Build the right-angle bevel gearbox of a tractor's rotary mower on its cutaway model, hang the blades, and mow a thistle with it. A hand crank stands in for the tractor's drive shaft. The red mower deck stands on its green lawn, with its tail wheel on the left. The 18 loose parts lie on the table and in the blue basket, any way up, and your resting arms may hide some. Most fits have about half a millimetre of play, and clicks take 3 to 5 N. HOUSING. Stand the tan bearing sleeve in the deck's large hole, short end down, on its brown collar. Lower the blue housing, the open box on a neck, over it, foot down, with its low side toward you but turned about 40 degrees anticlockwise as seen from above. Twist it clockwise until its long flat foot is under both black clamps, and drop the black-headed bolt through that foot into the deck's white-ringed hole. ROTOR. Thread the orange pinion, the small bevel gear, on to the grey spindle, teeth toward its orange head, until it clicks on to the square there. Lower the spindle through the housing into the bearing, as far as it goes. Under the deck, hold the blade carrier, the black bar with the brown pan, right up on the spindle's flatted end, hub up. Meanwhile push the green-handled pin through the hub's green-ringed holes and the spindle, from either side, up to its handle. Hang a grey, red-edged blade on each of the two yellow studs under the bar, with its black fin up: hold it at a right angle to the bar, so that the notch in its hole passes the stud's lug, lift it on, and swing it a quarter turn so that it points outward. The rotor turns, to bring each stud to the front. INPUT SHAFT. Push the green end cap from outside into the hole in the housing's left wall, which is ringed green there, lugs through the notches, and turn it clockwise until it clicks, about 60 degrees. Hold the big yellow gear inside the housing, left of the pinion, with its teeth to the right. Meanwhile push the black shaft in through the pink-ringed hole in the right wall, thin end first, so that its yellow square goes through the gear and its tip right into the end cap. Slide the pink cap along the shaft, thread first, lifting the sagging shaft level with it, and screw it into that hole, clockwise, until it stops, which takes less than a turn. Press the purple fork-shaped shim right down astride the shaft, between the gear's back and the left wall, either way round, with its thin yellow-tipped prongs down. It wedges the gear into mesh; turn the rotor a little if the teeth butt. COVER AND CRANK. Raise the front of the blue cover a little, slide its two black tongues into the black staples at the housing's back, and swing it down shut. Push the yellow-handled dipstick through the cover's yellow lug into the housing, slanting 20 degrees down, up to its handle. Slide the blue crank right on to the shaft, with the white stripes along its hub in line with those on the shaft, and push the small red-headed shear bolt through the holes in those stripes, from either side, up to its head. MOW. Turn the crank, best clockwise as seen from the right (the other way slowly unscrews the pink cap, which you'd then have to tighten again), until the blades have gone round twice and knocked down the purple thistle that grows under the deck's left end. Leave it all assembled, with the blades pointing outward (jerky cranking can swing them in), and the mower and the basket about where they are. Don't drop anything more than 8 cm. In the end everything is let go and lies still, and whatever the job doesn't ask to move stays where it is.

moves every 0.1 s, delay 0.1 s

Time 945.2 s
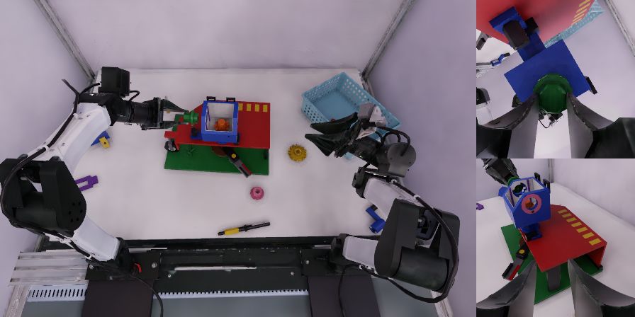C562 R547646348413487548548499588033 L462659364573560532503450586026

L499503501
L499503501
L499503501
L499503501
L499503501
L499503501
L499502501
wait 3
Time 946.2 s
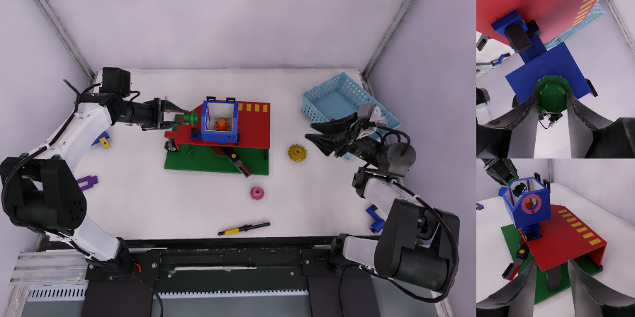C562 R547646348413487548548499588033 L462660364573561532503451587026

hold
L502498500500501499490
L505497500501502498490
L507497499501502497490
L509497498501502497490
